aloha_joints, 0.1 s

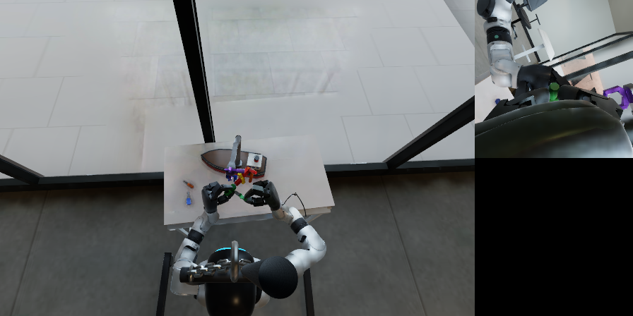R joints -35 -56 51 8 2 -54 -47, 261 -52 258, -12 99 -2, 37 7 93, 9, tips -28 78 129, -22 88 127, -57 44 58. L joints -20 13 -24 12 37 -29 58, 301 0 226, 35 -92 16, 26 26 93, 24, tips 23 62 121, 23 90 125, 50 34 46. Camera 26 -8 1100, 42 -2 -91, -2 -100 1
[-0.348, 0.230, -0.413, 0.215, 0.651, -0.498, 1.009, 0.26, 0.023, 0.062, 0.121, 0.023, 0.090, 0.125, 0.050, 0.034, 0.046, -0.615, -0.986, 0.892, 0.137, 0.031, -0.948, -0.826, 0.10, -0.028, 0.078, 0.129, -0.022, 0.088, 0.127, -0.057, 0.044, 0.058]

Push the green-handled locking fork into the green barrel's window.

[-0.348, 0.230, -0.413, 0.215, 0.651, -0.498, 1.009, 0.00, 0.023, 0.062, 0.121, 0.023, 0.090, 0.125, 0.050, 0.034, 0.046, -0.629, -0.951, 0.904, 0.172, 0.028, -0.950, -0.814, 0.00, -0.028, 0.078, 0.129, -0.022, 0.089, 0.127, -0.057, 0.044, 0.058]
